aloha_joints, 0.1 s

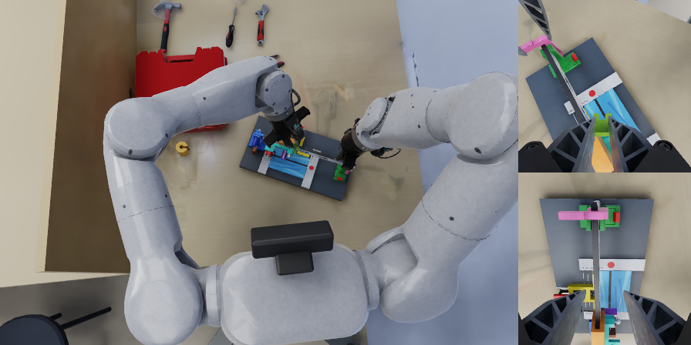R joints 57 -75 -96 -123 -77 0 -21, 330 -208 178, 9 22 -97, -90 43 1, 33. L joints -9 -78 25 -79 -38 -6 -62, 365 -87 185, -27 -33 -91, -56 82 -13, 11. Camera 22 50 1057, 30 -3 -95, -10 -99 0
[-0.162, -1.356, 0.434, -1.377, -0.658, -0.104, -1.081, 0.14, 0.991, -1.309, -1.677, -2.141, -1.351, 0.000, -0.364, 0.40]

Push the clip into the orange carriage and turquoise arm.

[-0.167, -1.380, 0.439, -1.364, -0.615, -0.163, -1.095, 0.00, 0.977, -1.324, -1.677, -2.136, -1.349, -0.011, -0.357, 0.41]
